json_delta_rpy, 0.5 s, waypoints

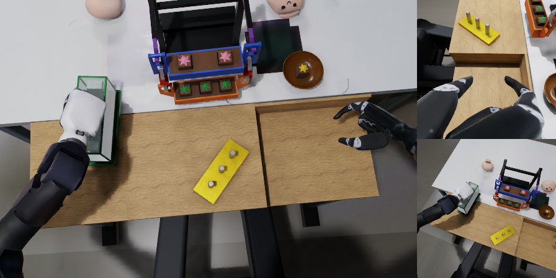R 426 -279 170, -5 74 -67, 100 5 -2, 43, tips -3 90 170, -5 151 186, -15 93 120, -33 96 122, -55 97 120. L 510 272 139, 23 39 -89, 86 -50 0, 24, tips -1 111 158, 0 159 167, 8 104 106, 27 105 107, 46 109 109. Camera 223 20 1014, 23 -2 -97, -7 -100 0

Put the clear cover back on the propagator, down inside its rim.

{"right": {"position": {"x": 1.0, "y": -0.5, "z": 1.1}, "rotation": {"roll": 0.0, "pitch": 0.6, "yaw": -0.6}, "grip": 0.53, "index": {"index_x": 0.1, "index_y": -1.7, "index_z": -0.1}, "middle": {"middle_x": 0.0, "middle_y": 0.0, "middle_z": -0.2}}, "left": {"position": {"x": -0.3, "y": -2.1, "z": -5.7}, "rotation": {"roll": -0.2, "pitch": 0.2, "yaw": 0.1}, "grip": 0.00, "thumb": {"thumb_x": 0.0, "thumb_y": -0.5, "thumb_z": 0.2}, "index": {"index_x": 0.0, "index_y": -0.2, "index_z": 0.0}}}
